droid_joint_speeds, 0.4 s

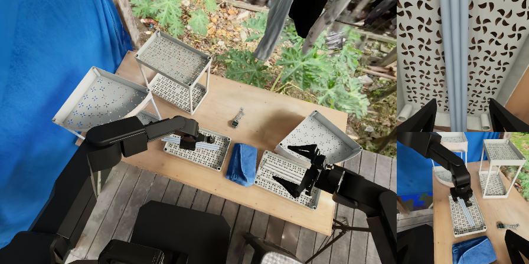R joints -52 81 60 -96 -74 56 11, 366 -297 399, 31 86 -40, 94 -34 0, 99. L joints 59 -7 -90 52 50 -35 -67, 469 21 68, 1 8 -100, -100 -4 -1, 57. Camera 191 -90 1026, 33 8 -94, 21 -98 -1

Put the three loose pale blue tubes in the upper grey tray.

[0.00, 0.00, 0.00, 0.00, 0.00, 0.00, 0.00, 0.00, 0.00, 0.11, -0.02, -0.21, 0.00, -0.07, 0.04, 0.43]
